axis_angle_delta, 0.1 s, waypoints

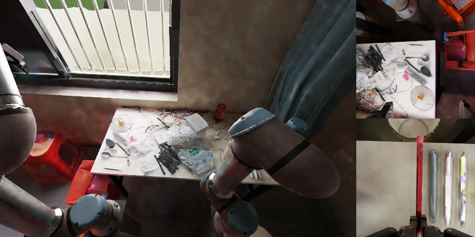R 353 -575 83, 0 0 -100, 1 100 0, 8. L 383 580 568, 5 -34 -94, 1 94 -34, 88. Camera -103 -30 938, 64 0 -77, 4 -100 3

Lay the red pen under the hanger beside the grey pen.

right position: 0.1 0.1 -5.2; rotation: -0.60 -0.52 0.61 0.6; gripper: 0.0
left position: 0.0 -0.1 0.0; rotation: -0.32 0.67 -0.67 0.4; gripper: 8.8
